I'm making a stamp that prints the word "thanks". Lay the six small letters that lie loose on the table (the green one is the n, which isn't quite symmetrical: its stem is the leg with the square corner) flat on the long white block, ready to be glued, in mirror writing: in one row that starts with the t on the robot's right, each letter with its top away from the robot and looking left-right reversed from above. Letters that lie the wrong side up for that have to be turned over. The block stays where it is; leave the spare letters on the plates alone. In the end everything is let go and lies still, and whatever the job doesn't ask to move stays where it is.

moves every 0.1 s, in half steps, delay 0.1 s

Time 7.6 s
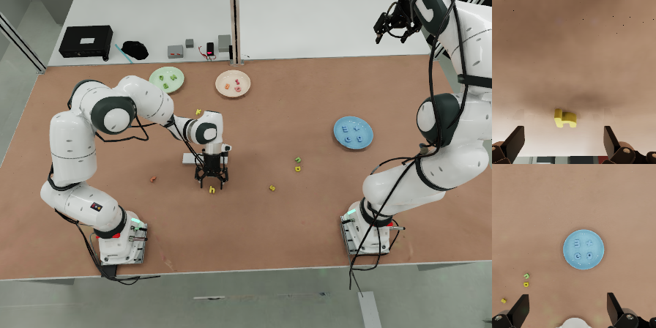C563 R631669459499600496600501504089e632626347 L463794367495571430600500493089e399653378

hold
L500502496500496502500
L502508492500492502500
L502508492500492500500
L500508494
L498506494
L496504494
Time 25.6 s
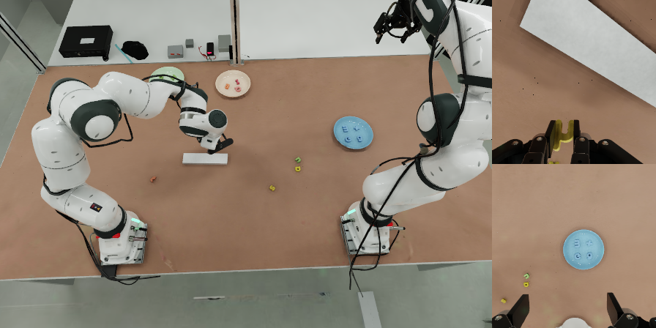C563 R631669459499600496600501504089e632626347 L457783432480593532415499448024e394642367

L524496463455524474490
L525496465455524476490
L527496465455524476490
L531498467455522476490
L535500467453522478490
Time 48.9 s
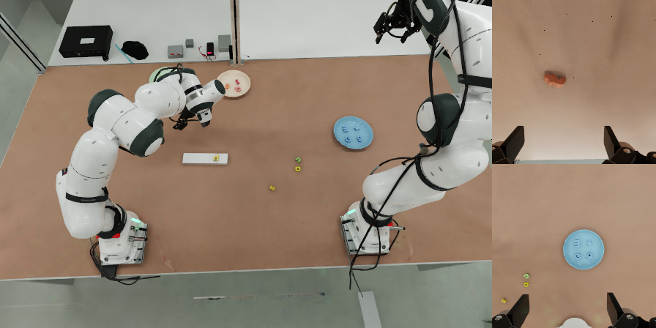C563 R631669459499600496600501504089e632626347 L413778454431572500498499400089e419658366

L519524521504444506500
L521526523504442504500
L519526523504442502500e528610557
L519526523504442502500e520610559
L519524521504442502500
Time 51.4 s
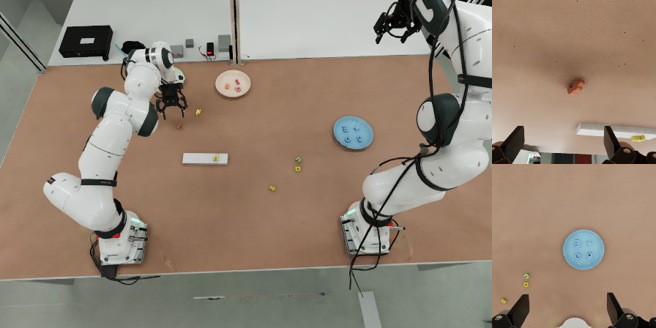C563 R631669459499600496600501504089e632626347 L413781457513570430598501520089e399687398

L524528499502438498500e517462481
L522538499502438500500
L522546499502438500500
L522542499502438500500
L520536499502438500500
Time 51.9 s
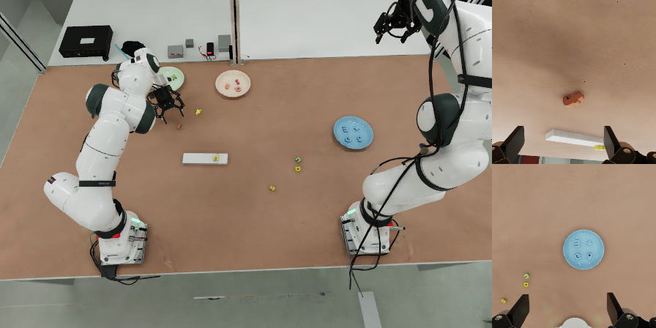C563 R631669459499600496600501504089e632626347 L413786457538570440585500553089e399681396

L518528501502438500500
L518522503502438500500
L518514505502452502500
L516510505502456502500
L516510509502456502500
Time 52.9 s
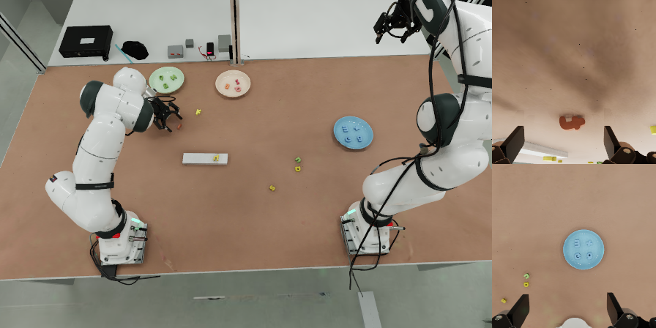C563 R631669459499600496600501504089e632626347 L415794456562569464549501587089e401672392

L509506516504490502500
L509504518504492502500
L509504518504492502500
L509504518504492502500
L509504518504492502500
L505504514502494502500
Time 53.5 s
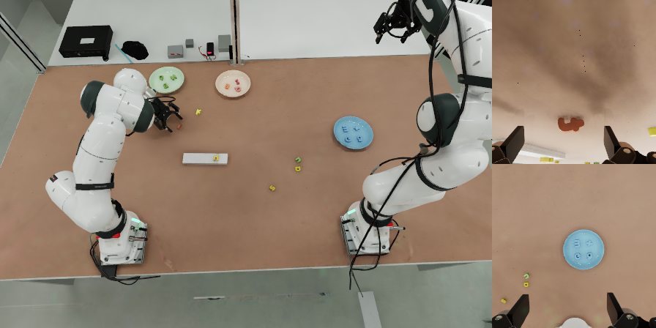C563 R631669459499600496600501504089e632626347 L415794456563570466547500588089e401672391

L504506508
L500506504
L498508502
L496508500
L496508500
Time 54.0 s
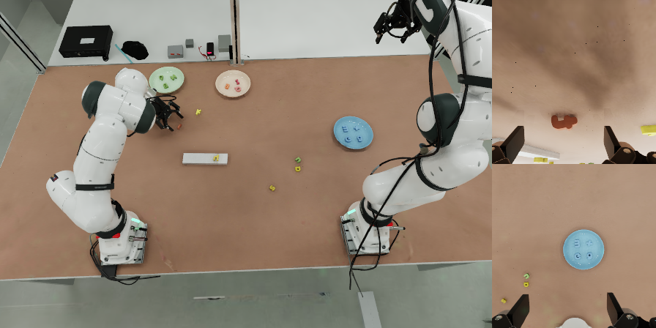C563 R631669459499600496600501504089e632626347 L416794458563570468545500589089e402672390

L498508500
L498506502
hold
hold
L502498504
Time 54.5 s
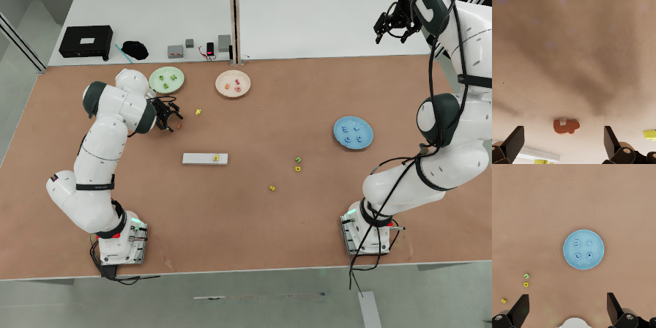C563 R631669459499600496600501504089e632626347 L416795457563571468545501590089e403673391

L502498504
hold
hold
hold
hold
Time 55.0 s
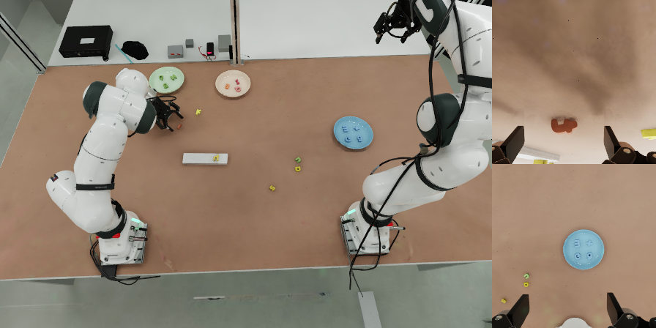C563 R631669459499600496600501504089e632626347 L416795458563571468545500589089e403673391

hold
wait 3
L500498498500500500460
L500500498500500500460
L500500498500500500460
L500500498500500500460
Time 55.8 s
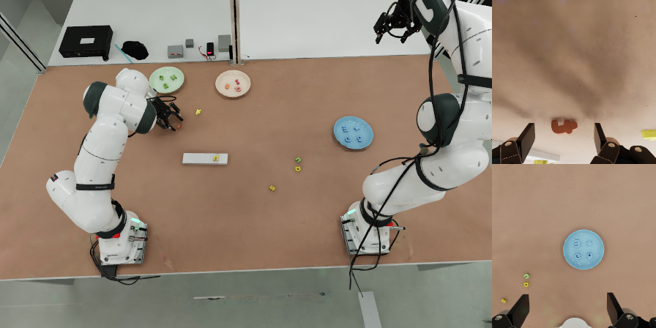C563 R631669459499600496600501504089e632626347 L416795458563571468545500589062e403673391

L500500498500500500460
L500500498500500500460
L500500498500500500471
L500500498500500500471
L500500498500500500471
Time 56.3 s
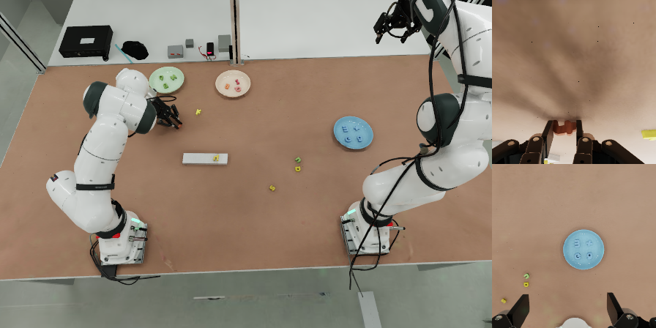C563 R631669459499600496600501504089e632626347 L416795458563571468545500589029e403673391

hold
L500492498
L500484498
L500470498
L500456498
L514444489504498506490
L527436479507496514490
L550436458513490529490
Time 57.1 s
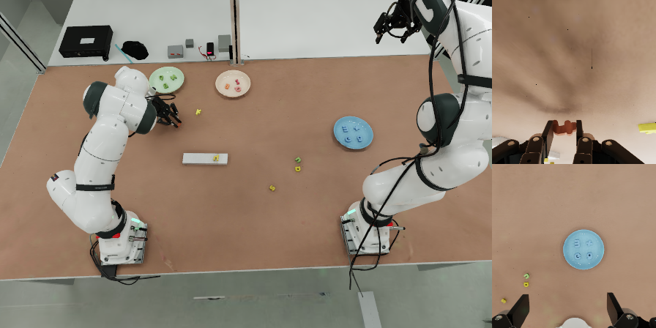C563 R631669459499600496600501504089e632626347 L416792459562572468545500589029e404671388

L563442439518486541490
L551454436513490533490
L553464422513490535490
L547474422512488539490e537422369
L545484424516484545490e540436364
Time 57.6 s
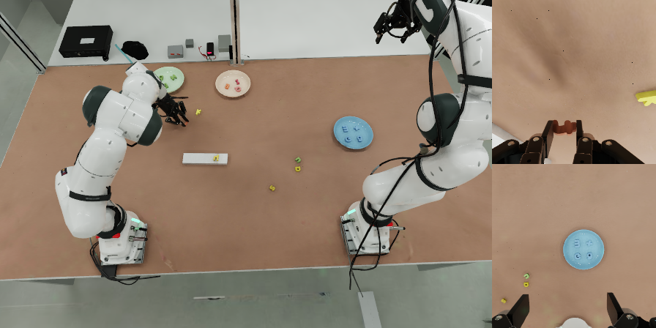C563 R631669459499600496600501504089e632626347 L427785454547586480541499591029e415659370

L555486418516484549490
L562492414516484551490
L559494416516484553490
L553496422516486553490
L547498430516486553490
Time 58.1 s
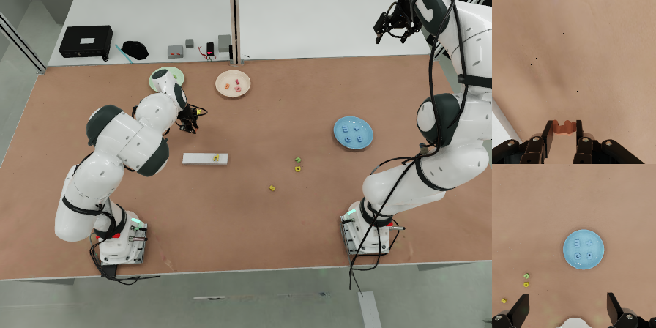C563 R631669459499600496600501504089e632626347 L442783442521598493532500595029e426654346

L543502438518486555490
L538506448518484559490
L536510455519486563490
L538510464519486563490
L537508472517488563490
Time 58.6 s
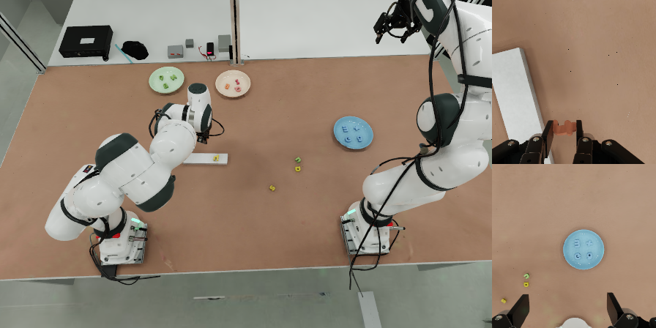C563 R631669459499600496600501504089e632626347 L455782427492600500524502597029e433659325

L535506477518488561490
L533504483516490557490
L531504485516490553490
L528502489514490549490e540598490
L526502489514492547490
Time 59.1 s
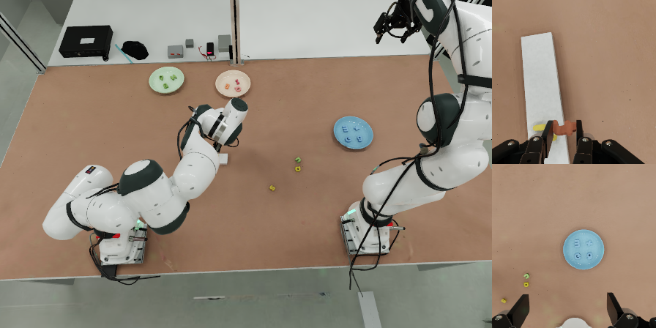C563 R631669459499600496600501504089e632626347 L466782417462592504516503599029e442674315

L524502491512492543490
L522502497512494541490
L520502501511494536490
L520502505509494532490
L516502509509494528490
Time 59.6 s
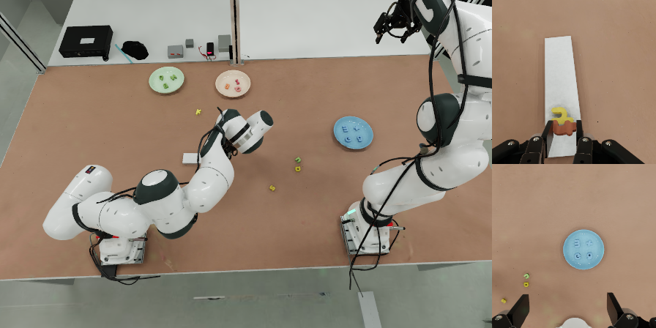C563 R631669459499600496600501504089e632626347 L472782410442582505512502599029e446686315

L516502511507494526490
L511508512507496522490
L509516514507498520490
L505520518507498516490
L501520518508498512490
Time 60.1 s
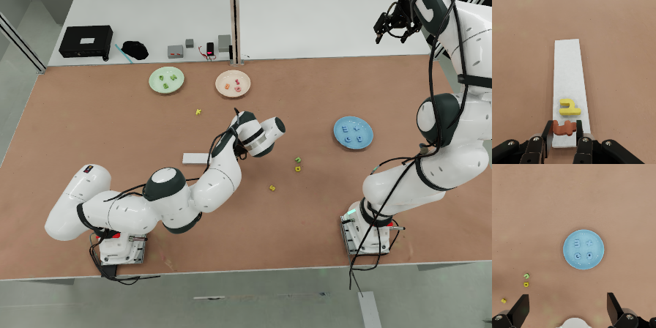C563 R631669459499600496600501504089e632626347 L476784408433574504508502600029e449693320

L497516520506500510490
L495512522506500508490
L493508520506500506490
L493506520506500504490
L493502520504500504490
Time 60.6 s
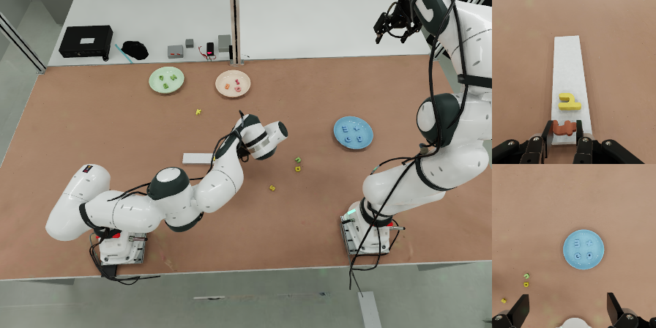C563 R631669459499600496600501504089e632626347 L477787408431572504508502600029e449697322

L495500520
L495498520
L493498520
L493498520506498504490
L495500516
L496504510
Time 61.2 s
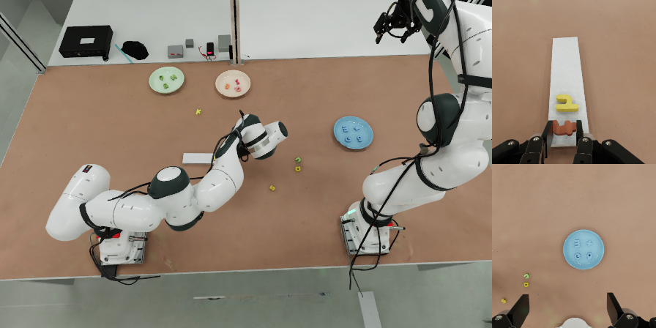C563 R631669459499600496600501504089e632626347 L476787409430571505508501600029e449698323

L496510504
L496514498
L496516498
L496516498
L496514498
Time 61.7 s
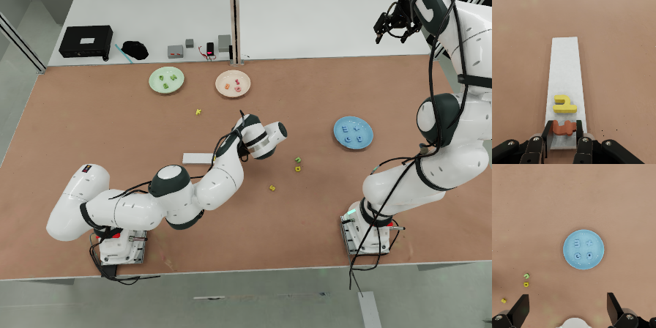C563 R631669459499600496600501504089e632626347 L475789409429570504507501600029e450698324

L498510500
L498508500
L500506500
L500504500
L500504500
L500504500
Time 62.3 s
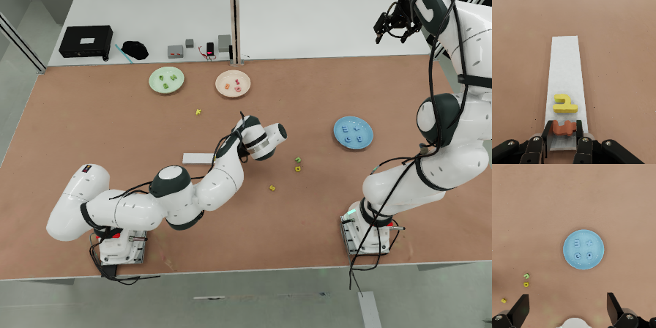C563 R631669459499600496600501504089e632626347 L475790409429570505507500600029e450699324

L498504498
L496502496
L496502496
L496500496
L498500496
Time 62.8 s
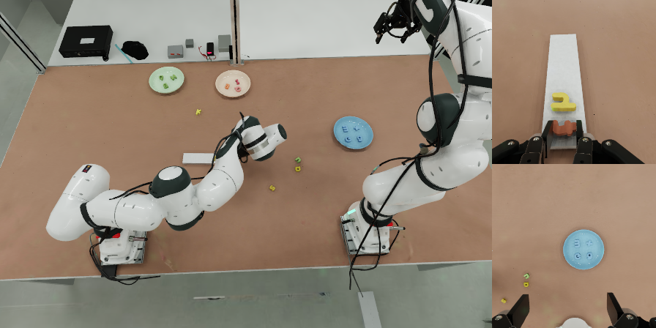C563 R631669459499600496600501504089e632626347 L475791410429570506508500600029e450699324

hold
hold
hold
hold
hold
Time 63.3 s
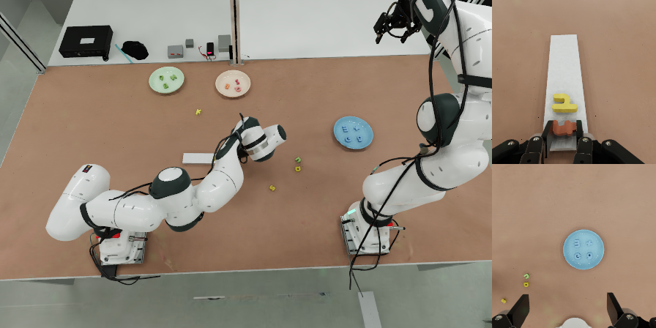C563 R631669459499600496600501504089e632626347 L475791409429570506508499600029e450699323

hold
hold
L502500496
R488520492498506498500 L500500496498500498540
R479540481494510496500 L500500498498500498540
R465564471490516498500 L500498498498500498540
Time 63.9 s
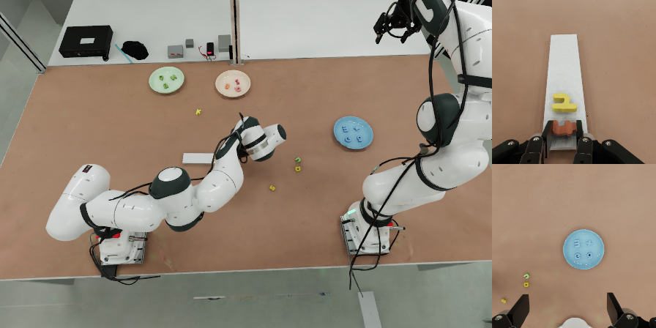C563 R631669459499600495600501503089e632626347 L475791409429570506507499600035e450699323

R455582464490518498500 L500496498498502500540
R452588460490520498500 L500494500498502500536
R461568464496516500500 L500494500498502500522
R462566460496518500500 L500488500498502500509
R460566456496520502500 L498482500
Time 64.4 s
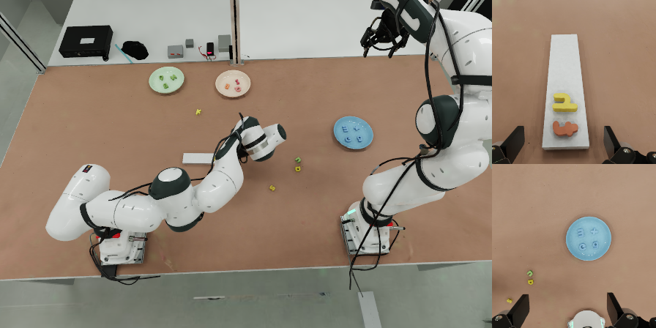C563 R624682455500599487600499493089e631626347 L475790409429571506507499600089e450699322

R452574452496522504500 L498476498
R458560460498518504500 L498478496
R456564458496518506500 L490476498496502498500
R454566458496520506500 L484472499494506498500
R448574454496522506500 L478468501494508496500
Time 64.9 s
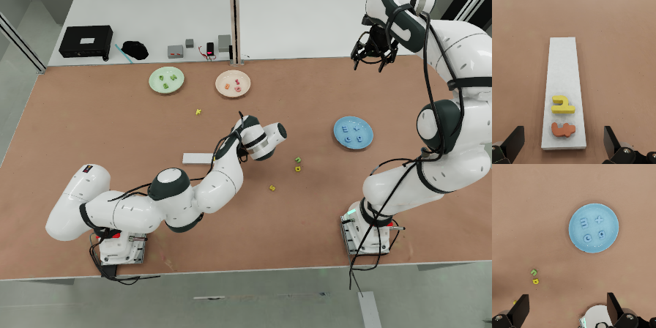C563 R619694449499598482599498483089e631626344 L475788410430571507508498600089e449698321

R456560462498518506500 L482474499496506496500
R454564458496518506500 L474474501496510496500
R452564458496520506500 L468476503496514494500
R448572454496522506500 L460474508496516494500
R458558460498518506500 L464478505496514496500
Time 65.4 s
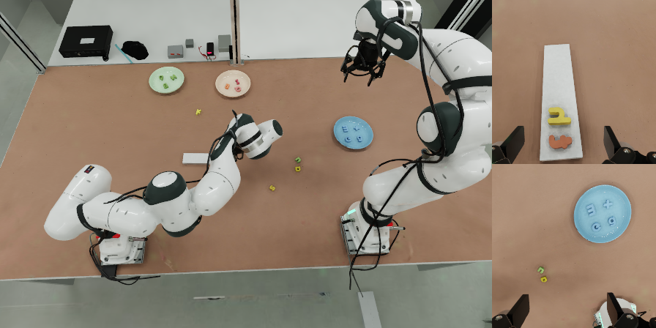C563 R611707444495597476596498473089e630625343 L472784412433573510513498599089e448693316

R456560458498520506500 L456480504494516494500
R454562458496522506500 L452482508494520492500
R450570454496524508500 L441480512492524490500
R458556460498518506500 L450484504494518492500
R458560460496520506500 L444482502492522490500
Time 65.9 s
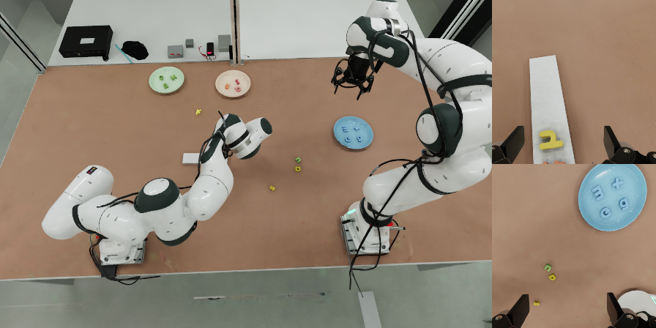C563 R604719438491596472593498463089e630625343 L465781415438577517523498597089e446687309

R454562460496522506500 L440482506491526488500
R448572458496524508500 L432480509489530486500
R457558464498518506500 L444486502489524488500e471446469
R457562464496520506500 L442488500489524488500e469442475
R453566464496522508500 L444488504489528488500
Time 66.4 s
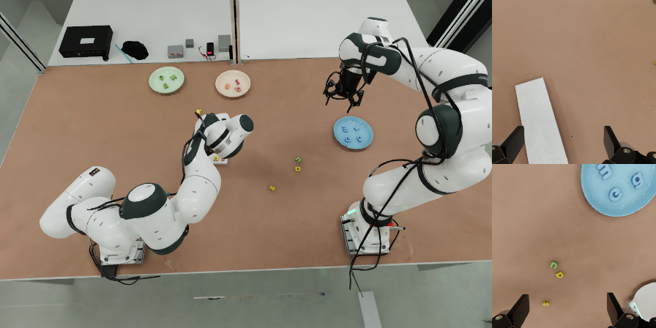C563 R598731432485594469589498454089e629625343 L453776419446581523537498593089e441679302

R448574462494524508500 L438486509487532485500
R457562468494518506500 L452490502489526488500
R457568468494520506500 L450490500485526485500
R453572472494522508500 L450488502485530485500
R447580468494524508500 L444486508483534483500
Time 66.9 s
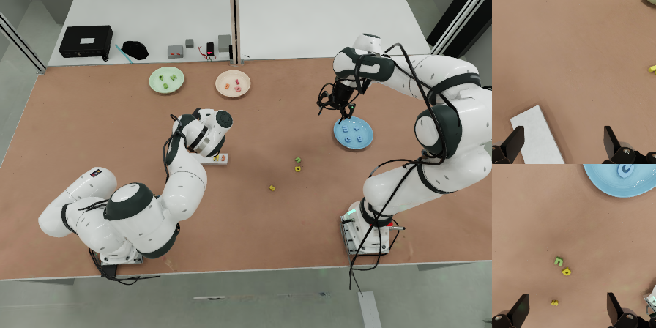C563 R591742426479592467583499445089e628626344 L441773423455585529551498586089e436671299

R445588464492524508500 L434484509481536481500
R444590462492524508500 L432484509479538481500
R449580466492522508500 L442488504479536481500
R453578468492522506500 L446488504477538479500
R453576468492522506500 L448488506477540479500
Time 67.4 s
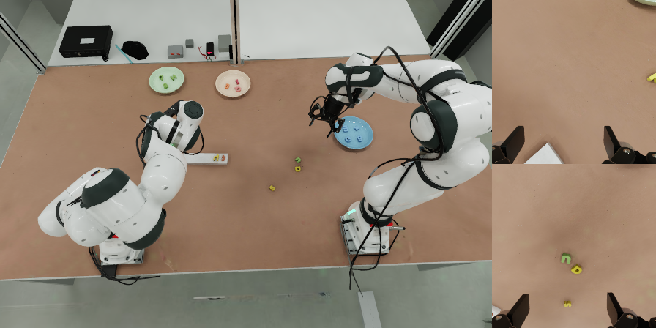C563 R583756420471589466576500435089e627626348 L425768429467590530567500574089e428657304

R459566472494520506500 L460488506479536481500
R457568470494520506500 L458488510479538481500
R457570470494522506500 L457484516479540483500
R465558477496518506500 L469486517483536485500
R467560475496516506500 L463484521483536487500
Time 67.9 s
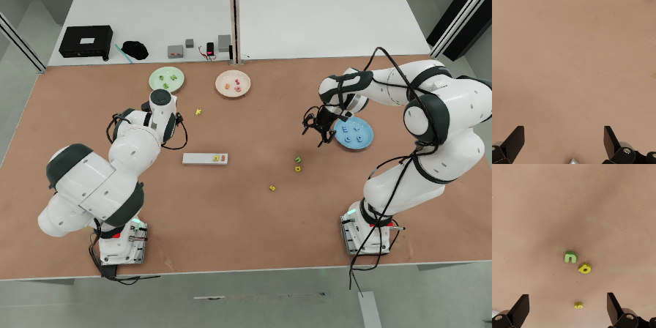C563 R576768415463586465568499427089e625628355 L410765431481595525580500559089e416643313

R467562475498516506500 L459480524481540487500
R473550479498512506500 L475484523486534491500
R475560477498510504500 L471482527484534491500
R475570477498512506500 L467480527482536491500
R473576479500512506500 L459476532482538491500
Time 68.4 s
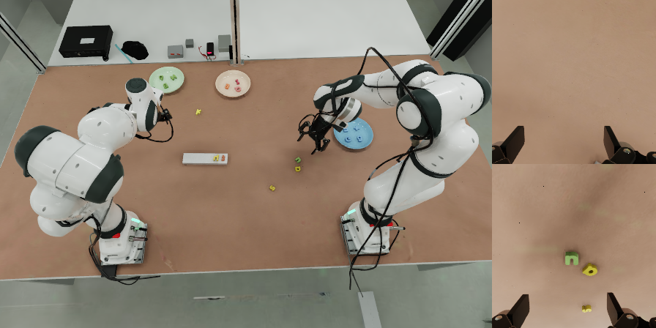C563 R570777412458584466561499421089e622630361 L399762434490598519590500544089e404635322

R477582477498510504500 L452470538482538491500
R481574479498508502500 L458468542482536491500
R483566483500508502500 L460468546484534493500
R484550489500506502500 L462468546484532493500
R486538495502506502500 L464468547486530495500
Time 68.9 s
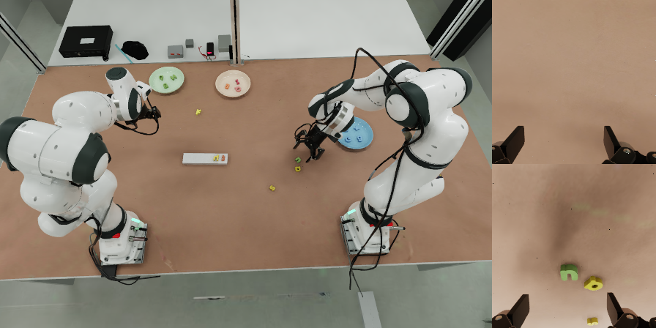C563 R567789408454582467557499418089e619634370 L388760436496599510596501527089e395631329

R490524500 L478472543490522496500
R492518502 L480472541492520498500
R494514502 L482472539494520498500
R494512502 L484472537494518500500
R494512502 L482472537494516500500
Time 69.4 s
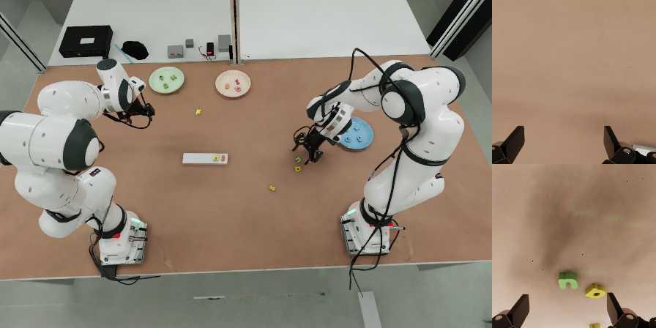C563 R566792407453582467555499417089e618636373 L382758438499600504599500517089e389629334

R494512502 L484474537496516500500
R494512500 L484474537496516498500
R494512500 L482474537496516498500
R496512500 L480472537496514500500
R496510498 L485474535496512500500
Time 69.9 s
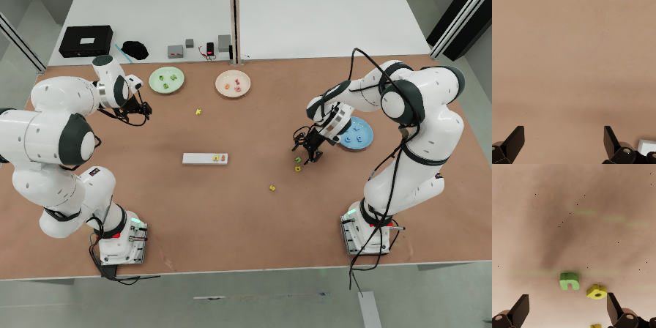C563 R566792408452582468555499417089e618636374 L379757439500600501599500511089e386629336

R498506498 L487474535498512500500
L493476534498510500500
L495476532500508500500
L495476530500508502500
L495476530500508502500
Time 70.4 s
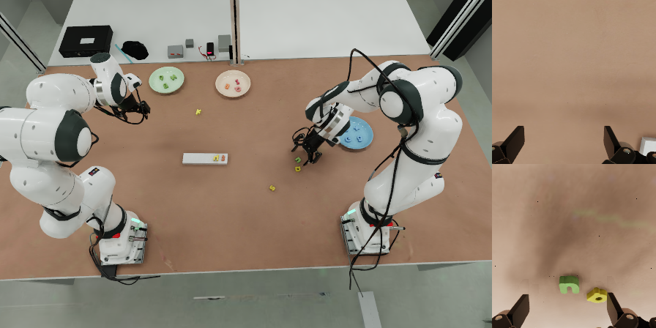C563 R565794407452582468555500417089e617637375 L378757440501600500600499509089e384629338

L495476530500508502500
L495476530500508502500
L497480528
L501488522
L504496512
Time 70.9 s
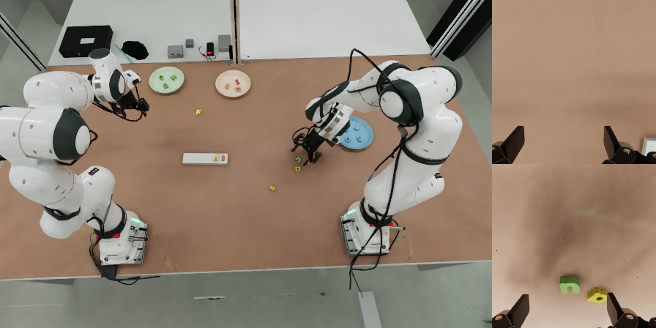C563 R565794408452582468555500416089e617637375 L376754443500600500600500506089e383628338

L506500502
L504502498
L502502496
hold
L498500496
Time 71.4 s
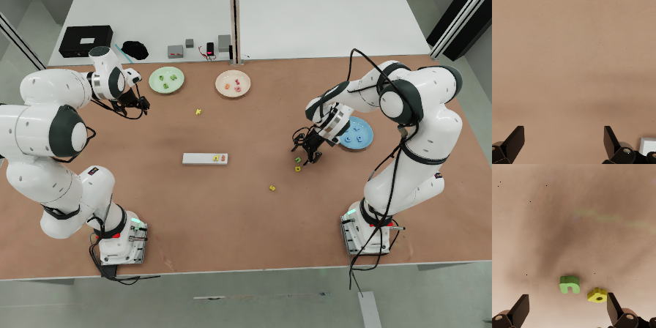C563 R565794408452582468555500416089e617637375 L377754444501600500600499504089e381628340

L496500496
L496500496
L496500496
L496500496
L496500496
R502506498500498500500 L496500496
R502512496500494500500 L496500498
R502512496 L496500498
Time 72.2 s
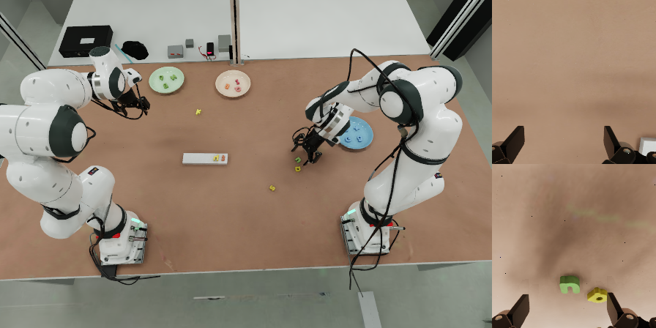C563 R565794408452582468555500417089e617637375 L377754444501600499600499505089e381628340

R502512496 L496498498
R502512496 L496498500
R502512496 L496498500
R502512496 L496498500
R502512496 L496498500
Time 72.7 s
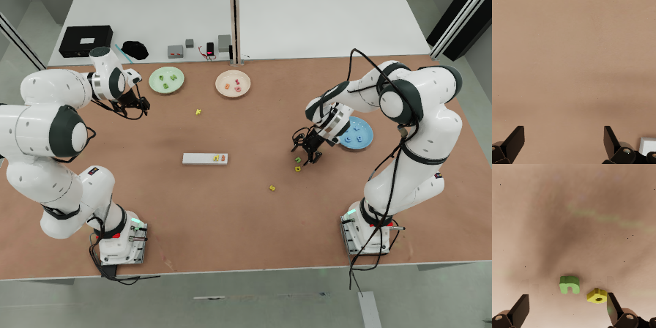C563 R565794407452582468556501417089e617637375 L377754444501600499600499505089e381628340

R502510500498498500460
R502506502500500500460
R502502504500500500460
R502500504500500500460
R504498502500500500460
